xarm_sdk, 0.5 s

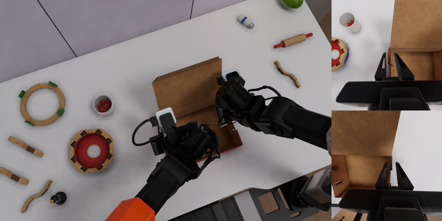R 316 -189 81, 46 -1 -89, -1 -100 0, 22. L 320 -3 80, 69 -1 -72, -1 -100 0, 22. Camera 171 51 843, 24 -9 -97, -36 -93 0
right.set_servo_cartesian([316.2, -188.6, 81.4, 179.8, -27.4, -0.4])
right.set_gripper_position(191)
left.set_servo_cartesian([320.2, -2.9, 79.6, -179.9, -43.9, -0.9])
left.set_gripper_position(192)

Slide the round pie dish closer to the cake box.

right.set_servo_cartesian([319.4, -260.1, 81.6, 175.8, -21.5, 5.1])
right.set_gripper_position(194)
left.set_servo_cartesian([316.9, 71.5, 86.8, -177.5, -32.2, 4.9])
left.set_gripper_position(202)
